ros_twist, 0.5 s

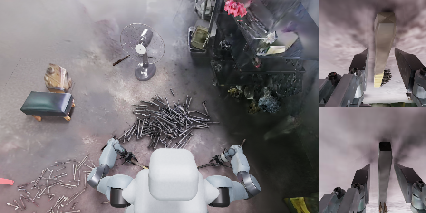R 290 -396 14, -11 46 -88, -97 -25 -1, 33. L 299 256 14, -28 -53 -80, 88 -47 1, 33. Camera -87 37 1600, 52 1 -85, 0 -100 -1

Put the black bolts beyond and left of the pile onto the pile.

right_twist: {linear: {x: -0.002, y: 0.001, z: 0.000}, angular: {x: 0.00, y: 0.00, z: 0.00}}
right_gripper: {position: 0.034}
left_twist: {linear: {x: 0.001, y: -0.001, z: 0.001}, angular: {x: 0.00, y: 0.00, z: 0.00}}
left_gripper: {position: 0.034}
